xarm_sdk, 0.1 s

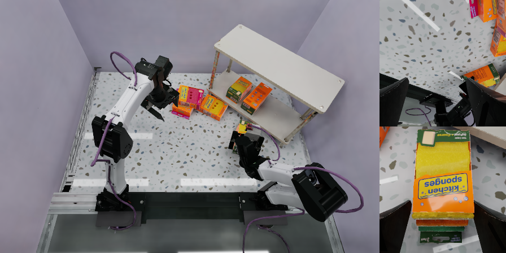R 276 -248 49, 87 -22 -45, -24 -97 1, 85. L 341 106 206, 10 -10 -99, 74 -65 14, 86. Camera -139 44 962, 47 -3 -88, -1 -100 3
right.set_servo_cartesian([276.2, -247.6, 48.6, 178.7, -63.3, -13.0])
right.set_gripper_position(838)
left.set_servo_cartesian([340.8, 106.0, 205.9, 171.8, 0.6, 48.7])
left.set_gripper_position(840)

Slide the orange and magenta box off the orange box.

right.set_servo_cartesian([276.2, -247.5, 48.7, 178.9, -63.3, -13.3])
right.set_gripper_position(842)
left.set_servo_cartesian([340.9, 106.0, 206.1, 171.8, 0.6, 48.7])
left.set_gripper_position(847)
